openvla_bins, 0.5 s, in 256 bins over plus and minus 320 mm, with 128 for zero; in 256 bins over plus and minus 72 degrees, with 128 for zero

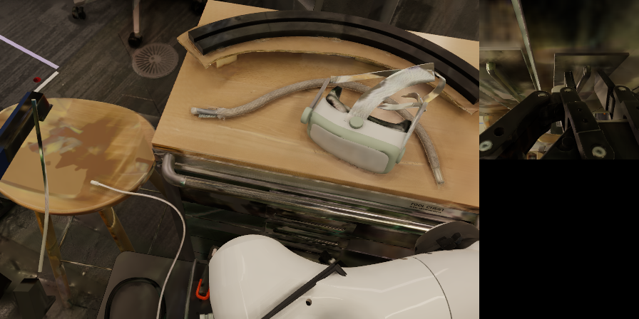R 217 252 1183, -55 -71 44, 0 52 85, 26. Camera 794, 0 -52 -85

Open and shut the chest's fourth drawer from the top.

127 128 128 128 128 128 69
